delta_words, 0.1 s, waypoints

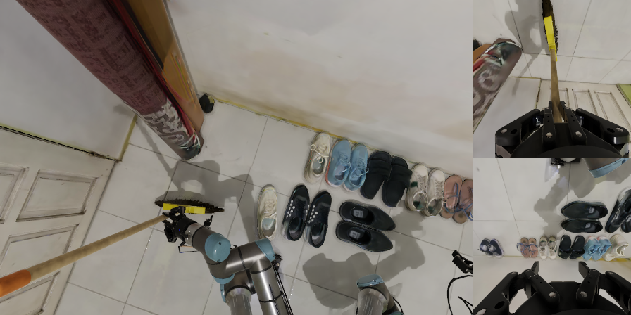R 871 1058 -220, 16 87 46, -95 2 31, 88. L -275 1034 -75, -73 64 25, -28 6 -96, 22. Camera 1481, 0 99 15, 100 0 0

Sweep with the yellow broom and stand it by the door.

L left 106 up 4 near 46 tipnear 1 tipleft 1 close 21
